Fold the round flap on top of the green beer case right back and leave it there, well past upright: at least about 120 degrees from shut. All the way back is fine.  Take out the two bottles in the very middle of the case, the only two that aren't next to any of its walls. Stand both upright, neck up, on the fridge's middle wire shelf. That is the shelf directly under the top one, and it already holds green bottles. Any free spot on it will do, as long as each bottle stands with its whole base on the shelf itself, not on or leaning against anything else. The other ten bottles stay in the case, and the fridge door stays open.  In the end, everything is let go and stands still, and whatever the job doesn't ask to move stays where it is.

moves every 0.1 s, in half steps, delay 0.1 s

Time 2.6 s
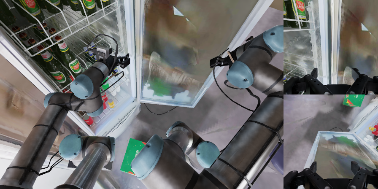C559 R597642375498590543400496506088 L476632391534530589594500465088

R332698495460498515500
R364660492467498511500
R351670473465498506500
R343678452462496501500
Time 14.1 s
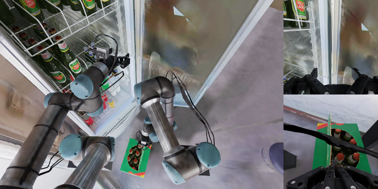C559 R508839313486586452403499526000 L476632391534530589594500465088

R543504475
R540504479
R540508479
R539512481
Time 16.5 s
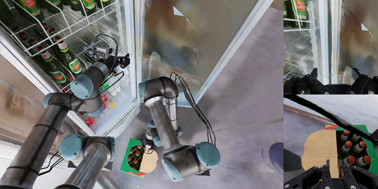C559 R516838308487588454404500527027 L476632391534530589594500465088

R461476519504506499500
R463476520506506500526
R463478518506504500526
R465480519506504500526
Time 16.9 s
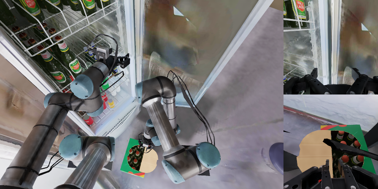C559 R512836309486588455404500529027 L476632391534530589594500465088

R468482517504504499526
R470482516504504499517
R474484515
R476486516504504499500
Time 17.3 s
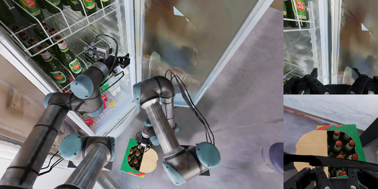C559 R508834311486589457405500531052 L476632391534530589594500465088

R479486514
R479488513
R482488511502502499500
R483490509
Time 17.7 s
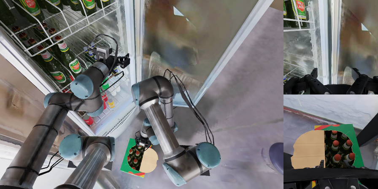C559 R505832312486590459405500532052 L476632391534530589594500465088

R484490510502502499500
R484492510
R487492509
R489494509
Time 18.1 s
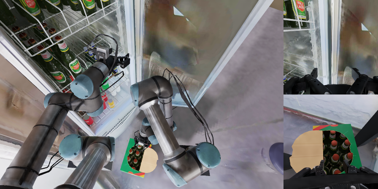C559 R504831313486590459406500533052 L476632391534530589594500465088

R483488509
R476484509
R479484508
R483488507
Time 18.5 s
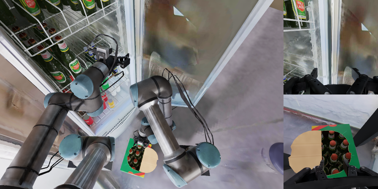C559 R502830314486590460406500533052 L476632391534530589594500465088

R490492505
R494496505
R497496503
R497498503
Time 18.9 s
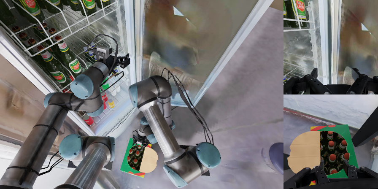C559 R501829314486590460406500533052 L476632391534531589594500465088

R497498503
R497498503
R497498503
R497498503
R497498503
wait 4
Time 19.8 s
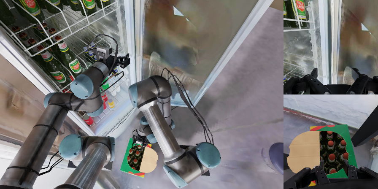C559 R500829315486591460406500533052 L476632391534531589594500465088

hold
R497518497
R489564488
R480624471
R478678449
R480700435500502500500
R486680435
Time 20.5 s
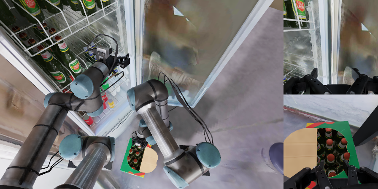C559 R498841313486591460406500533052 L476632391534531589594500465088

R493630448
R498582464
R501544477
R502522488
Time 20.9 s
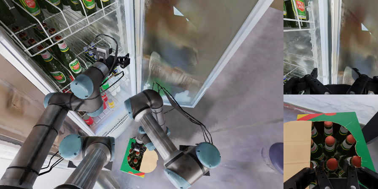C559 R496859306485591460406500534052 L476632391534531589594500465088

R502510494
hold
R502494501
R501492502
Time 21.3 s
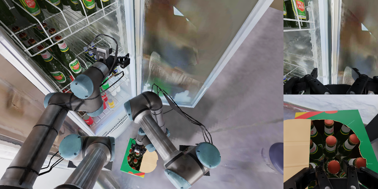C559 R496861305485591460406500534052 L476632391534531589594500465088

R501490502
R501490504
R501490504
R501490504
R501490504
R501490504
R501490504
R501490504
R501492504
R501496502
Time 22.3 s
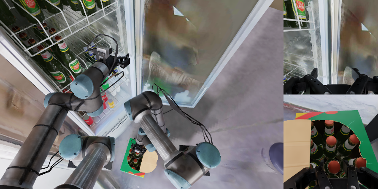C559 R496861305485591460406500534052 L476632391534531589594500465088

hold
hold
hold
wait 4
R499502498500500500460
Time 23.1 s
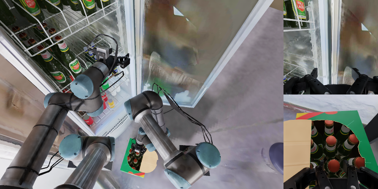C559 R497860306485591460406500534052 L476632391534531589594500465088

R499500498500500500460
R500500500500500500460
R500498500
R500498500500500500460
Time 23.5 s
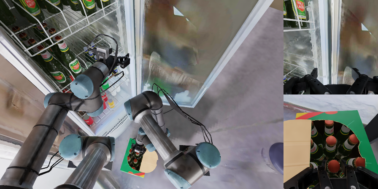C559 R496860305485591460406500534036 L476632391534531589594500465088

R500498500500500500471
R500498500500500500471
R500498500500500500471
R500486500
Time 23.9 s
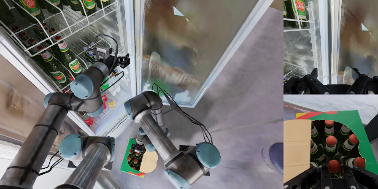C559 R497860305486591460406500534029 L476632391534531589594500465088

R500472500
R500434500
R497400503
R498362501
R499336502
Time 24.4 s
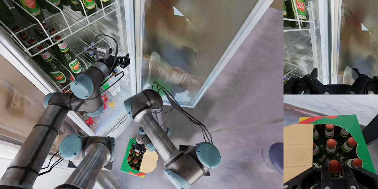C559 R497852305486591460406500534029 L476632391534531589594500465088

R499320502
R500358500
R500354500
R500348500
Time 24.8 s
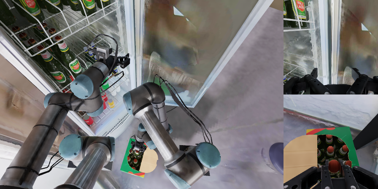C559 R496835305486591460406500534029 L476632391534531589594500465088

R500332500
R500316500
R501356498
R501352498
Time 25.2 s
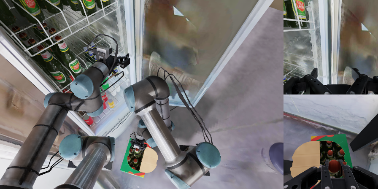C559 R496815306486591460406500534029 L476632391534531589594500465088

R502348501
R503332503
R508322523500508500490
R515320540500516500490
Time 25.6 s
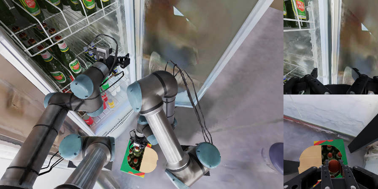C559 R496797306486591460406500534029 L476632391534531589594500465088

R514362538500514500490
R520370556500522500490
R526372573500528500490
R531364591500534500490
